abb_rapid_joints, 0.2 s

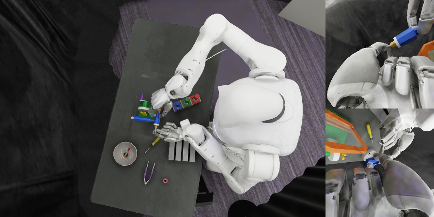R joints 92 -39 -10 105 -65 -9 -31, 450 37 188, 1 53 -85, -100 3 1, 13, tips -46 -78 195, -46 -99 193, -28 -72 101, -7 -73 95, 13 -82 86. L joints 4 -21 55 112 5 -37 37, 448 116 190, 86 -17 49, 49 -3 -87, 3, tips -41 84 188, -42 94 188, -26 75 101, -7 77 96, 12 80 85. Camera 393 244 1402, 3 -20 -98, -99 -14 0
T_ROB_R: MoveAbsJ [91.6,-38.8,-9.9,104.9,-65.2,-9.0,-31.3], vmax, fine, tool0;
T_ROB_R: g_MoveTo 12.8;
T_ROB_R: Set_thumb [-46.5,-78.2,195.0];
T_ROB_R: Set_index [-46.0,-99.3,192.9];
T_ROB_R: Set_middle [-27.9,-71.9,101.2];
T_ROB_R: Set_ring [-7.2,-72.9,95.0];
T_ROB_R: Set_little [13.4,-81.5,86.3];
T_ROB_L: MoveAbsJ [4.5,-21.0,55.3,112.4,4.5,-37.0,37.4], vmax, fine, tool0;
T_ROB_L: g_MoveTo 3.1;
T_ROB_L: Set_thumb [-41.3,83.5,188.4];
T_ROB_L: Set_index [-42.4,94.5,188.5];
T_ROB_L: Set_middle [-25.8,75.1,101.0];
T_ROB_L: Set_ring [-6.8,77.5,96.2];
T_ROB_L: Set_little [12.5,80.1,85.5];

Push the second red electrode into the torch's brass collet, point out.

T_ROB_R: MoveAbsJ [91.6,-38.7,-9.9,104.9,-65.2,-9.0,-31.2], vmax, fine, tool0;
T_ROB_R: g_MoveTo 0.0;
T_ROB_R: Set_thumb [-46.5,-78.0,195.1];
T_ROB_R: Set_index [-45.8,-98.8,192.6];
T_ROB_R: Set_middle [-28.0,-72.0,101.2];
T_ROB_L: MoveAbsJ [4.7,-20.8,54.8,112.1,4.5,-36.8,37.5], vmax, fine, tool0;
T_ROB_L: g_MoveTo 0.0;
T_ROB_L: Set_thumb [-41.4,83.3,188.6];
T_ROB_L: Set_index [-42.4,94.6,188.5];
T_ROB_L: Set_middle [-25.8,75.1,101.1];
